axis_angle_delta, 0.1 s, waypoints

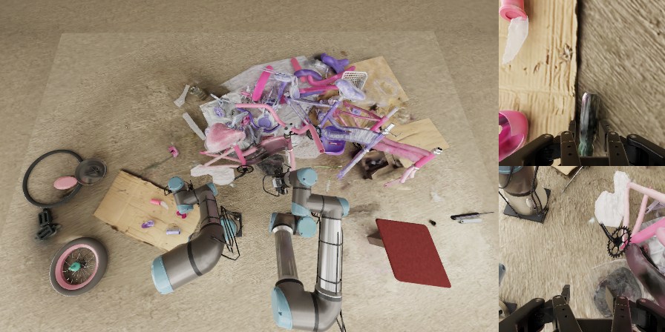R 249 -58 272, 9 26 -96, 97 17 14, 54. L 203 498 20, -14 6 -99, 91 -38 -16, 36. Camera 94 113 1248, 25 -3 -97, -3 -100 2

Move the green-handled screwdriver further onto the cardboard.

right position: 0.0 -0.1 0.1; rotation: -0.88 0.18 -0.45 0.2; gripper: 5.4
left position: 0.0 0.0 0.0; rotation: -0.17 0.06 0.98 0.5; gripper: 0.0
